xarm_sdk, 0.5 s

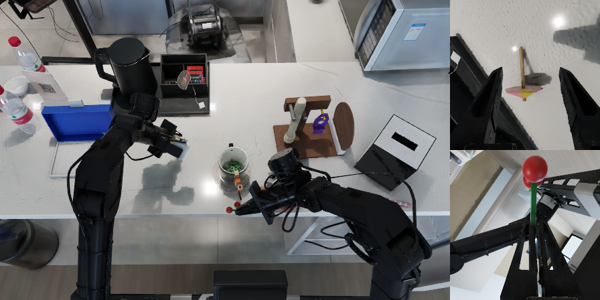R 260 -6 120, -15 82 -55, -68 -49 -55, 4. L 490 187 74, 32 -39 -87, -73 49 -49, 49. Camera 2 28 918, 48 1 -88, 1 -100 0
right.set_servo_cartesian([260.2, -6.0, 120.4, -134.7, 39.1, -21.7])
right.set_gripper_position(33)
left.set_servo_cartesian([490.1, 187.1, 74.5, -150.7, -7.2, -127.9])
left.set_gripper_position(408)

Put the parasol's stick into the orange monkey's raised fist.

right.set_servo_cartesian([261.7, -14.0, 111.1, -142.9, 46.9, -36.6])
right.set_gripper_position(11)
left.set_servo_cartesian([511.0, 206.9, 66.2, -150.6, -1.9, -122.4])
left.set_gripper_position(415)
